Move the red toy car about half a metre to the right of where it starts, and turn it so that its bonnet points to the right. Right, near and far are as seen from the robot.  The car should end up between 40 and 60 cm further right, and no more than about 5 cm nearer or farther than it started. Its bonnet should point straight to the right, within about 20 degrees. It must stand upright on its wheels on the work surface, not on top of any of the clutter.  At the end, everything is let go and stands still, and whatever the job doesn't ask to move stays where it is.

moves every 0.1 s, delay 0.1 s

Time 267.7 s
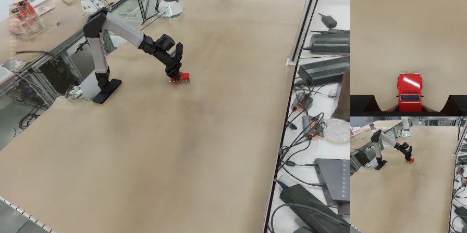C547 R478679486561579499497501400036

R494471499
R492479499
R491488499
R490494499
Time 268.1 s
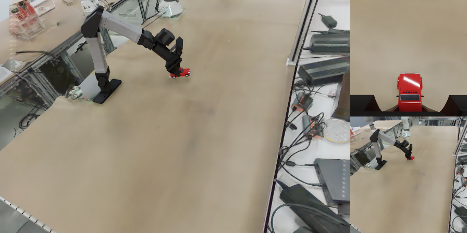C547 R479673486563578499497501400036

R490496499
R492494499
R494494499
R496495499
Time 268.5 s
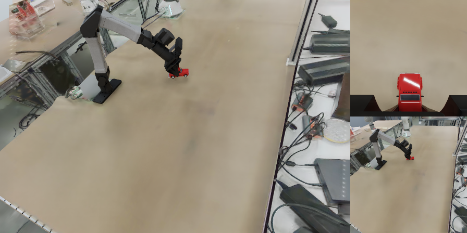C547 R477672486561579499497501400036

R498498499
R499501499
R499503500
R499502500
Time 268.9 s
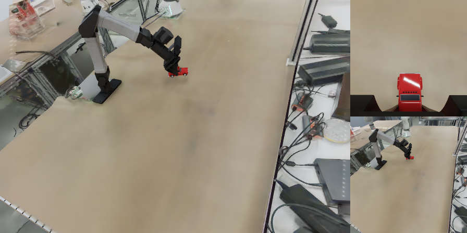C547 R477671486561579499497501400036

R500502500
R499502500
R500502500
R500502500
R500502500
R500502500
R495502491500503500490
R491502483500506500490
R485501470500511500490
R483498463500515499490
R485495465500515498490
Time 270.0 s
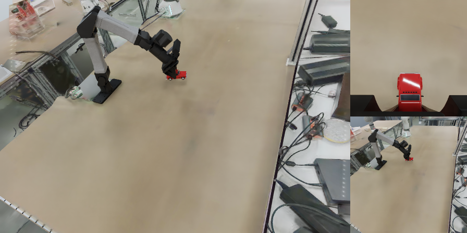C547 R473672480560580496491501400036

R485496464499518498490
R483498463499519499490
R484499467499517499490
R482499464499519499490
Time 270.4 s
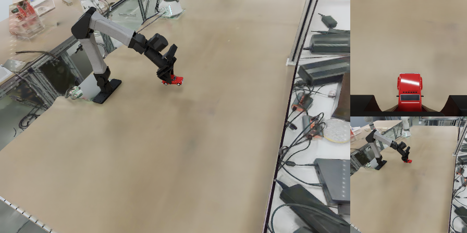C547 R468671469559580485474501403036

R481498462499521499490
R484499469499518500490
R482499467499520500490
R480500466500521501490
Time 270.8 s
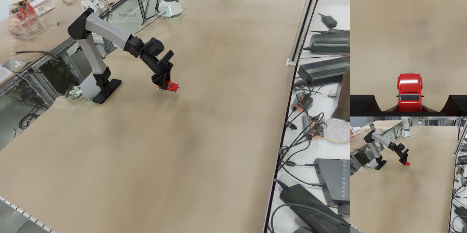C547 R464670458556579474457501410036

R482501472500517501490
R480501468499520501490
R479501467499521501490
R482501475500517501490
